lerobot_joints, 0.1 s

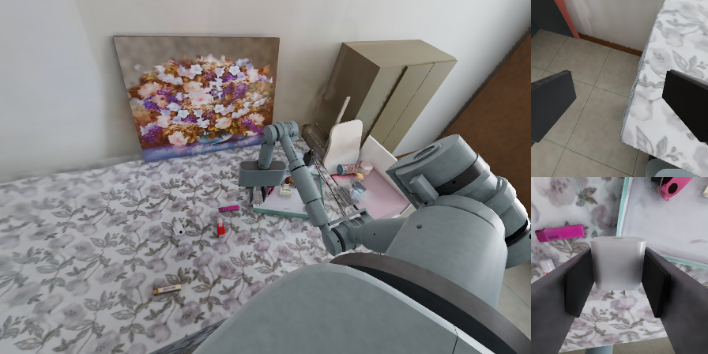R joints 124 -70 -73 -85 12 112 19, 443 -525 100, 0 1 -100, -60 -80 0, 42. L joints -85 -89 105 -118 14 60 -15, 526 399 109, 69 0 -73, 0 -100 0, 88. Base. Head -48 52. Camera 106 -43 862, 37 -56 -74, -72 -67 15
{"right_j1.pos": 124.0, "right_j2.pos": -70.3, "right_j3.pos": -73.4, "right_j4.pos": -84.8, "right_j5.pos": 12.2, "right_j6.pos": 112.3, "right_j7.pos": 18.6, "right_grip.pos": 48, "left_j1.pos": -84.7, "left_j2.pos": -88.9, "left_j3.pos": 104.7, "left_j4.pos": -118.3, "left_j5.pos": 14.2, "left_j6.pos": 59.8, "left_j7.pos": -15.4, "left_grip.pos": 100, "forward.pos": 0.0, "left.pos": 0.0, "turn_left.pos": 0.0, "pan.pos": -48.0, "tilt.pos": 51.9}

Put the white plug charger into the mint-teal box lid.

{"right_j1.pos": 123.7, "right_j2.pos": -69.0, "right_j3.pos": -68.7, "right_j4.pos": -81.7, "right_j5.pos": 11.0, "right_j6.pos": 110.2, "right_j7.pos": 23.0, "right_grip.pos": 42, "left_j1.pos": -84.7, "left_j2.pos": -88.9, "left_j3.pos": 104.7, "left_j4.pos": -118.3, "left_j5.pos": 14.2, "left_j6.pos": 59.8, "left_j7.pos": -15.4, "left_grip.pos": 99, "forward.pos": 0.0, "left.pos": 0.0, "turn_left.pos": 0.0, "pan.pos": -47.9, "tilt.pos": 51.9}
